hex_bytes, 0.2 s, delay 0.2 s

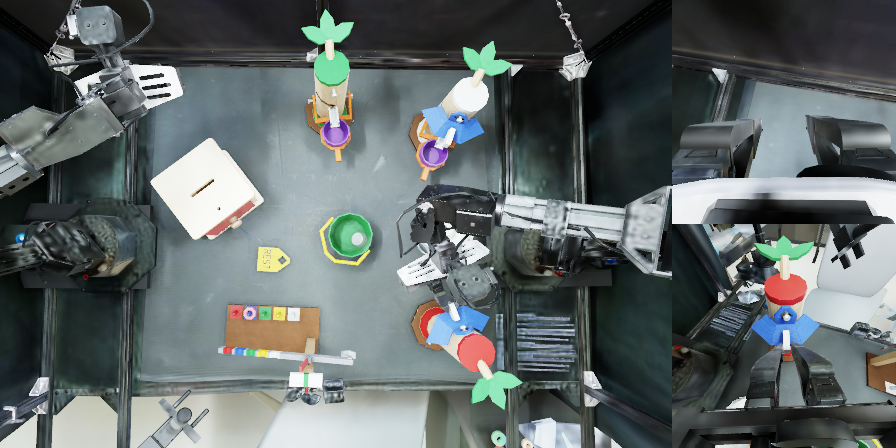R 230 670 -109, 30 49 -82, -94 -1 -35, 9. L -309 648 295, -12 77 63, 98 1 18, 34. Camera 852, 3 100 6, 100 -3 0

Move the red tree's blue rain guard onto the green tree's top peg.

8057FA7F68078097F9FFF800800800800800800842
